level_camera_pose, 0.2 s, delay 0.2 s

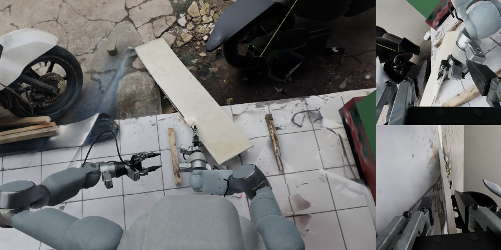R 27 1468 474, -5 33 94, -2 -94 33, 32. L -132 1283 272, 94 23 26, 1 73 -69, 60. Camera 1502, -1 95 32, 100 1 0
R507867369495533594498406533032 L467821318594523526501573431060

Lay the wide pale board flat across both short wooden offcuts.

R508867369497533594499406533000
